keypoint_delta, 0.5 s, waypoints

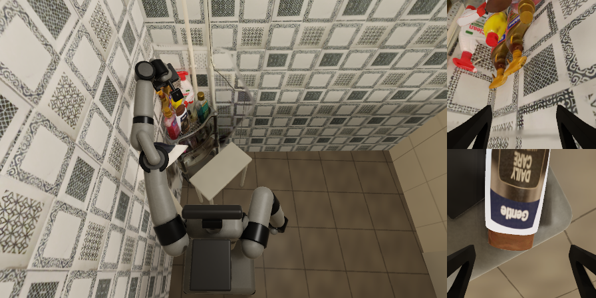R 130 1618 266, -11 99 5, 55 2 83, 89. L -261 739 711, -30 86 40, -78 2 -62, 59. Camera 1229, 0 88 47, 100 0 0

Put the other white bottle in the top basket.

R497524493495502505521499497 L500500500497500497504500503
